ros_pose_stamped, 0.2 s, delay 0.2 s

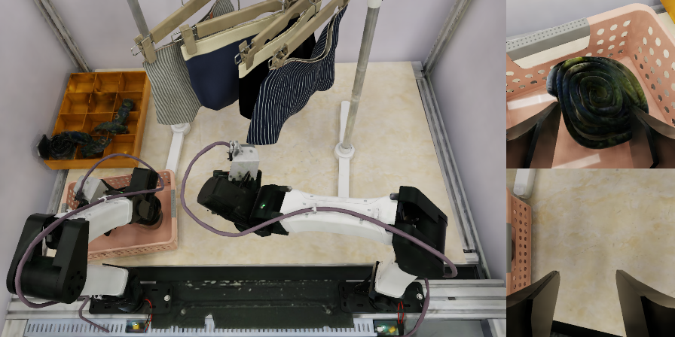R 212 53 159, 75 24 -62, 13 -96 -23, 56. L 212 420 63, 23 92 -31, 97 -25 -1, 60. Camera -159 -28 955, 48 3 -87, 0 -100 -4
right_pose: {position: {x: 0.2120, y: 0.0525, z: 0.1588}, orientation: {x: -0.899, y: -0.009, z: -0.417, w: 0.132}}
right_gripper: {position: 0.0559}
left_pose: {position: {x: 0.2124, y: 0.4198, z: 0.0626}, orientation: {x: -0.641, y: -0.495, z: -0.461, w: 0.363}}
left_gripper: {position: 0.0605}

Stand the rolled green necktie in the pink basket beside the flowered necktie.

right_pose: {position: {x: 0.2119, y: 0.0526, z: 0.1588}, orientation: {x: -0.899, y: -0.009, z: -0.417, w: 0.133}}
right_gripper: {position: 0.0564}
left_pose: {position: {x: 0.2130, y: 0.4196, z: 0.0627}, orientation: {x: -0.639, y: -0.497, z: -0.463, w: 0.361}}
left_gripper: {position: 0.0260}
